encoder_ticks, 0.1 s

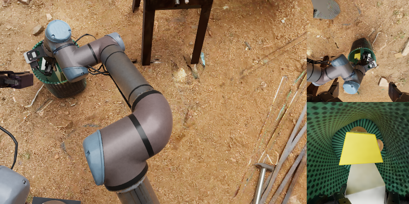R joints 124 -30 60 -131 -73 -53, 588 397 188, -1 35 -94, -100 0 1, 60. L joints 73 -126 112 -101 -81 -16, 371 329 653, 47 2 -88, -4 100 0, 88. Camera 152 16 1307, 28 -5 -96, 9 -99 8
3458,1709,2728,560,1220,1441,60,2880,612,3318,893,1124,1865,88

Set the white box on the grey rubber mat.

3456,1687,2725,587,1220,1440,20,2880,612,3318,893,1124,1865,88
